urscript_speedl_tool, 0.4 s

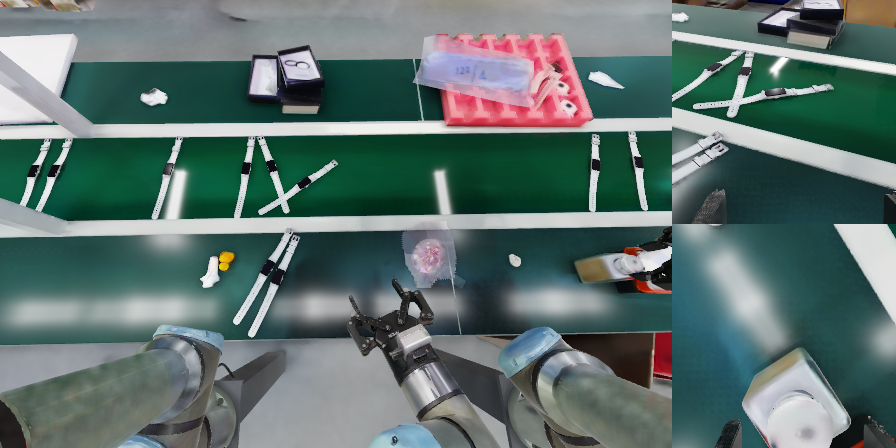R 667 572 106, 0 100 0, 52 -1 85, 70. L 76 549 45, -33 53 78, 92 0 39, 88. Camera 707, 0 95 32, 100 0 0

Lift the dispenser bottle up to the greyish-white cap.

speedl(in_tool([-0.002, 0.000, -0.099, 0.00, 0.00, 0.00]), a=5) # right
rq_move(51) # right
speedl(in_tool([0.000, 0.000, 0.000, 0.00, 0.00, 0.00]), a=5) # left
rq_move(0) # left
